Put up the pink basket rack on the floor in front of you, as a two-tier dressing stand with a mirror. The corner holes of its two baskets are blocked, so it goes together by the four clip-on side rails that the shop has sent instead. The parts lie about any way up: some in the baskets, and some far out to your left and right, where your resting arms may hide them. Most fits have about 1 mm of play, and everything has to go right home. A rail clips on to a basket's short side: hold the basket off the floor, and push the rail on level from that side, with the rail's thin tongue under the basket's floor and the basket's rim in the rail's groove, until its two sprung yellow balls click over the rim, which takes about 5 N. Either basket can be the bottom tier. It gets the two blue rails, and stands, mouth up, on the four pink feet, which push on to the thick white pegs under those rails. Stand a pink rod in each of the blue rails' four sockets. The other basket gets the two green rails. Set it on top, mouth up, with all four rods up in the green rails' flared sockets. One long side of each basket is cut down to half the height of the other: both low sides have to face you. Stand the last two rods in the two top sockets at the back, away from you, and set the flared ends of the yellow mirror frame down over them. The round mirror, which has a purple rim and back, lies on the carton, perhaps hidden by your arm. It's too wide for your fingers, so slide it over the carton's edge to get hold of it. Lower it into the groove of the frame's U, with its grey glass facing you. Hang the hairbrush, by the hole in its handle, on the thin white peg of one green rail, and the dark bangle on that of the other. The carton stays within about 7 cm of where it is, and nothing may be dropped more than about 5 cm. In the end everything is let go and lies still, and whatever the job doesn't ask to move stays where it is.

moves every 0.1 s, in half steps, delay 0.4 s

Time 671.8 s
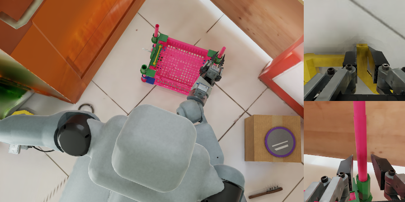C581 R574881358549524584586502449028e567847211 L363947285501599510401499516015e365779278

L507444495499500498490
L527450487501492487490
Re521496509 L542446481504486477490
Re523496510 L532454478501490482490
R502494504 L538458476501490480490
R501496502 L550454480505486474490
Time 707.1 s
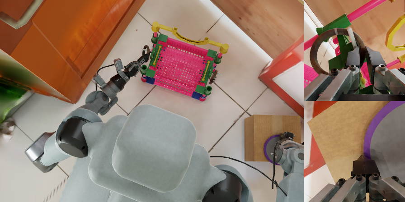C581 R638905274518591538464542417000e598801168 L498892364574494567529413460010e406837254

R494456479519500492529
R491478456531500487529
R485502431532502489524
R488500434531502487507
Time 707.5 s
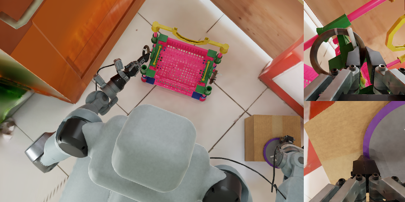C581 R638900273520589541465546418003e590799162 L498892364574494567529413460010e406837254

R494500433531502487500
R492504432530502488500
R496506431530502488500e425506485
R493508434531502487500e435514494
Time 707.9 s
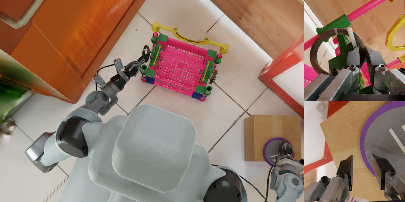C581 R636897264527576560470565430029e576796153 L498892364574494567529413460010e406837254

R496510431531504487500
R493512434532502489500
R494518438529502491500
R496524443524502490500
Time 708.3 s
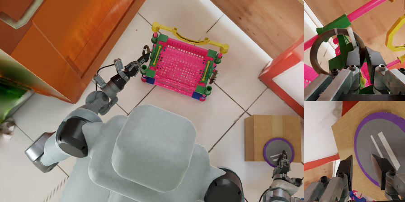C581 R634896252534556576478583449029e561796149 L498892364574494567529413460010e406837254

R498520458519502492500
R497522467513502495500e521522513
R498518475511500495500e527518513
R498518479509500496500
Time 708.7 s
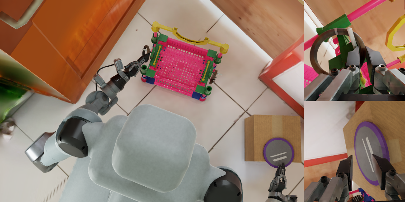C581 R633897241538534586487594469029e556801151 L498892364574494567529413460010e406837254

R498516484507500497500
R497514486508500499500
R497512486506500500500
R498512486506500498500e522510511
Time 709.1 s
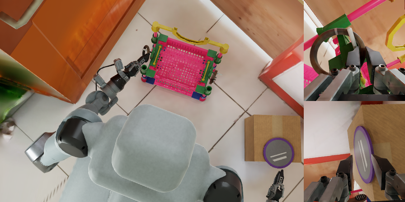C581 R633900236539524589490597478029e559806154 L498892364574494567529413460010e406837254

R498510486506500498500e523510510
R499508492
R498504496
hold
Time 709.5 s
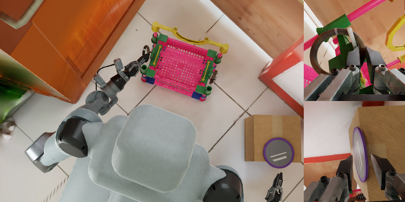C581 R632902233540519590492598483029e560810156 L498892364574494567529413460010e406837254

hold
R500504522 L500500500500500500514
R500510543502500499500 L500500500500500500513
R505508550 L480500489500500500510
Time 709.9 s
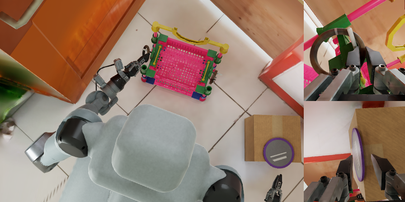C581 R632903232539518590492598484029e562811157 L498892364574494567529413460010e406837254

R511508543 L461500479
R511504528 L451502470
R508502519 L458500472
R505502511 L466498475
R503500507e513496501 L479496487
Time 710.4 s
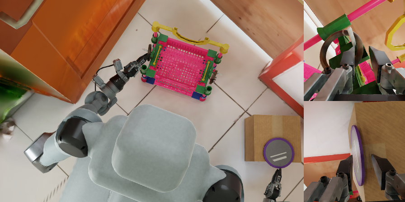C581 R633905240540517590492598484029e563814159 L495892362575494566529413460021e404836253

R501500502500500500471e514494498 L485498489
R496500502500500500471 L484496487
R497500499500500500482 L481498486
R497506497498500501494 L483498490
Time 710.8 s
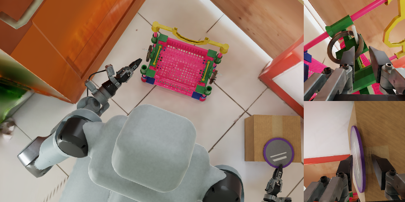C581 R635906243540517590492599485029e564815160 L489893357574495567530413460021e400832250

R496506495498500501495 L486496493
R496506495498500501495 L486496493
R496506495 L485498491
R496506495 L488498492
